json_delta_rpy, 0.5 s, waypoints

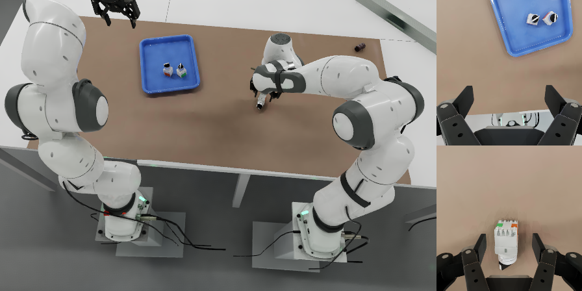R 486 -143 34, 0 1 -100, -29 -96 -1, 65. L 509 407 361, -6 -3 -100, -7 -100 3, 87. Camera -283 16 1114, 43 2 -90, 8 -100 2

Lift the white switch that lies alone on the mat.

{"right": {"position": {"x": 0.2, "y": 1.5, "z": -12.0}, "rotation": {"roll": -0.5, "pitch": -0.2, "yaw": -0.1}, "grip": 0.75}}
